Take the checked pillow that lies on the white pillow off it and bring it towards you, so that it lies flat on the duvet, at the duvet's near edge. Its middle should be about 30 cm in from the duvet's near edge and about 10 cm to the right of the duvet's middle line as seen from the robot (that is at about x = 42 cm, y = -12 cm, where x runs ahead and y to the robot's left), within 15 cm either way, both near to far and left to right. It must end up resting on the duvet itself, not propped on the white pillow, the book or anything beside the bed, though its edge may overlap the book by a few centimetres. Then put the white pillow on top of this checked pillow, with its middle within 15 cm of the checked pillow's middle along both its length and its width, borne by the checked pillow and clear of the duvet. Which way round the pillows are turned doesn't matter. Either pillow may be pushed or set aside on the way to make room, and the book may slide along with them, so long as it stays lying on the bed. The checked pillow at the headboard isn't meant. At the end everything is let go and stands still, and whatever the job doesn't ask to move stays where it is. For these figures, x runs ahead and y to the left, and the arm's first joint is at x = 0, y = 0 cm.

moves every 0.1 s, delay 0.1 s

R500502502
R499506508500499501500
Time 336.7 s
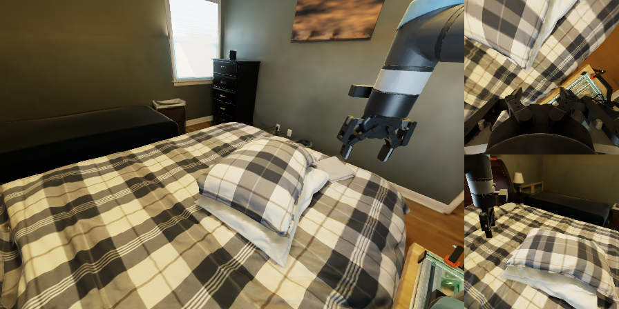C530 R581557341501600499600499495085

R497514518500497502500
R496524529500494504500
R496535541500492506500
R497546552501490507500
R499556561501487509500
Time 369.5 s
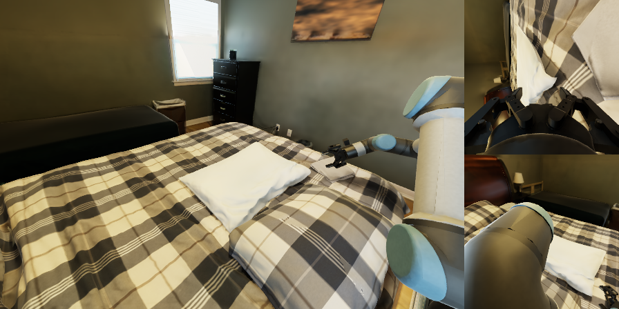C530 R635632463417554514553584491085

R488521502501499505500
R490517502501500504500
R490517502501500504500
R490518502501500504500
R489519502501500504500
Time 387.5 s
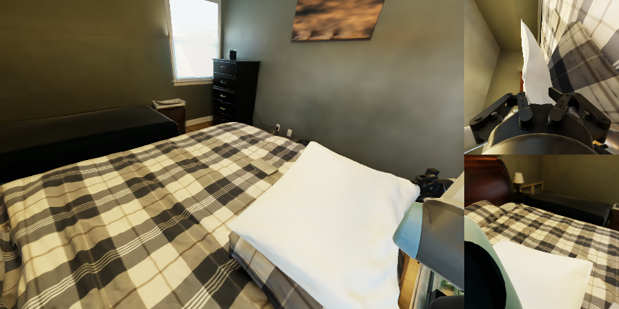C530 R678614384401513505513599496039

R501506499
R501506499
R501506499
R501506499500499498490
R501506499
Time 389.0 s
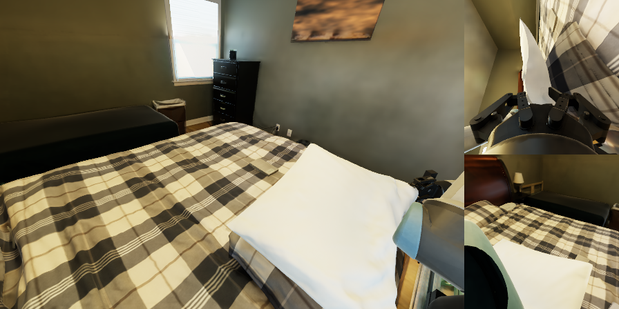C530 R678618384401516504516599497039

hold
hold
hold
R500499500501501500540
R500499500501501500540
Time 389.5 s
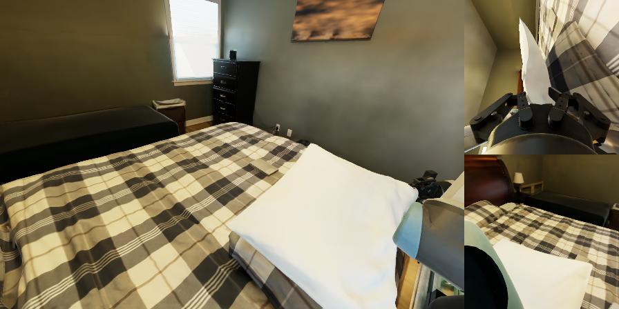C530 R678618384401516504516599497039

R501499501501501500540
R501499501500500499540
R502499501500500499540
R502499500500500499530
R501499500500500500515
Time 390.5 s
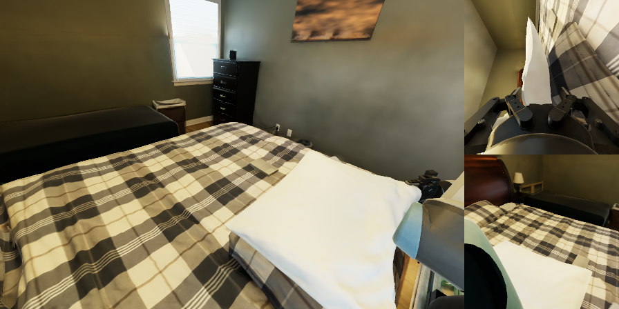C530 R678617384401516505516599497085

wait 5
R505500500
R511500499500500502500
R517500499
R521500499500500504500
R523501499500500504500
R523501499500500504500
R521501499500500504500
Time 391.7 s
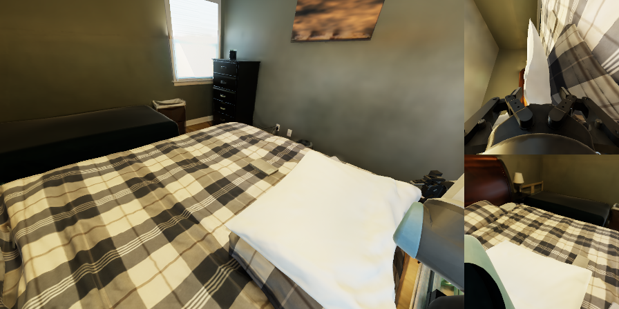C530 R684617384401514505514599497085

R516502499500500503500
R515502499500500503500
R514502499500500503500
R514502499500500503500
R513502499
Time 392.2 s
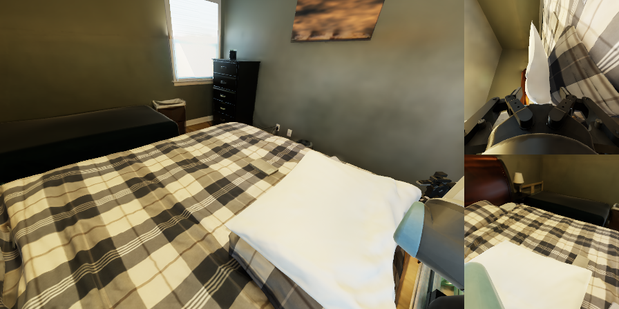C530 R689617384401511505511599497085

R512501499
R511501499500500502500
R510502499
R509502499500500502500
R508502499
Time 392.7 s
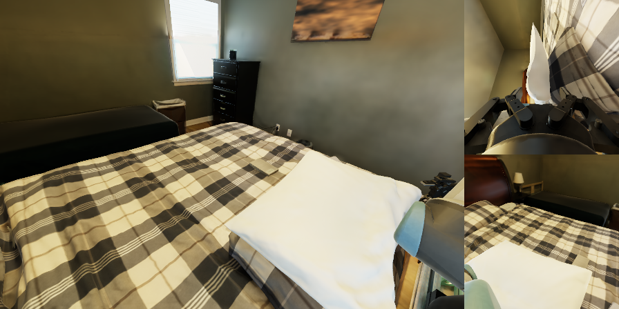C530 R693617384401509505509600497085

R508502499500500502500
R507502499
R506502499
R505502500500500502500
R505502500
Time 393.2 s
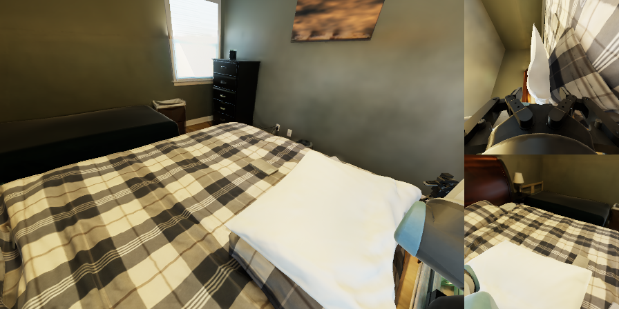C530 R695617383400508505508600498085

R504502500
R504502500
R504502499
R504502499
R504502499500500501500
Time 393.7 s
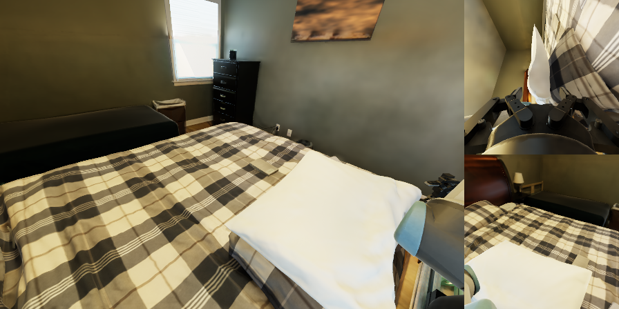C530 R696617383400507505507600498085

R504502499
R504502500
R504502500500500502500
R504502500
R503502500
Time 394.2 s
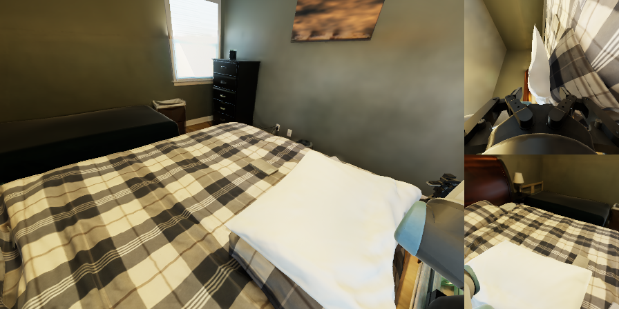C530 R698617383400506505506600498085

R502502500
hold
hold
hold
hold
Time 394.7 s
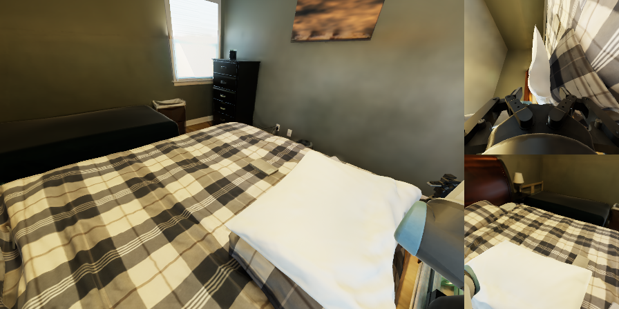C530 R698617383400505505505600498085

hold
hold
hold
hold
hold
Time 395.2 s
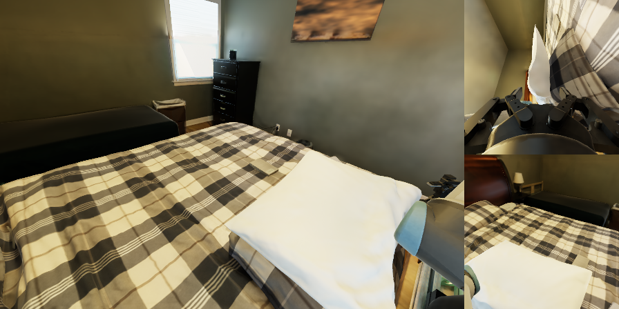C530 R698617383400505505505600498085

hold
hold
hold
hold
hold
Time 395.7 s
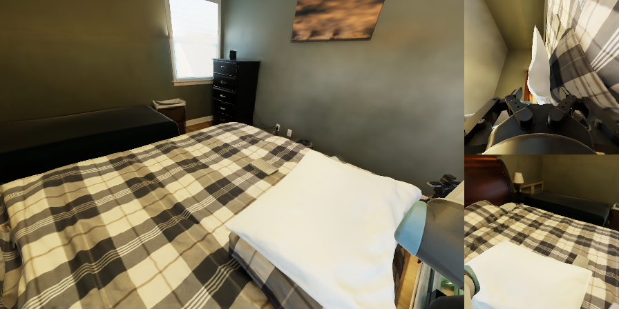C530 R698617383400505505505600498085

hold
hold
hold
hold
hold
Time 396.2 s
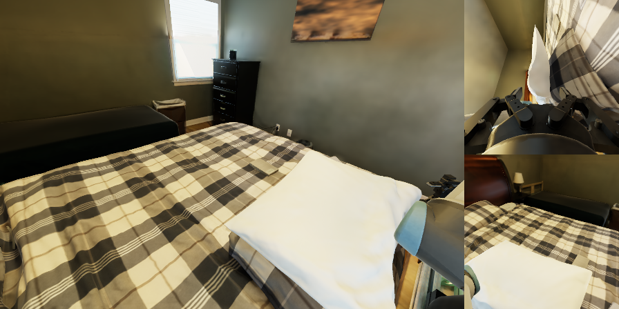C530 R698617383400505505505600498085

done
